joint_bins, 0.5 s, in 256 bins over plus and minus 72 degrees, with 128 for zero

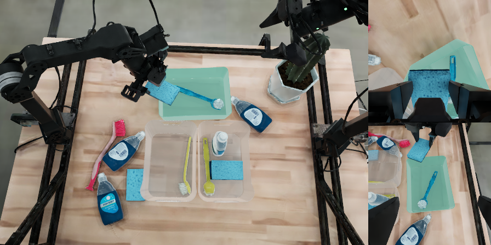R joints -43 91 115 -81 -28 -35, 179 -161 363, 0 68 -73, 100 0 0, 79. L joints 29 99 81 -63 8 56, 150 138 142, -5 -25 -97, 89 -46 8, 53. Camera -221 19 939, 30 1 -95, 5 -100 0

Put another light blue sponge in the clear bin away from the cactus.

128 128 128 128 128 128 254 91 137 143 112 123 144 41
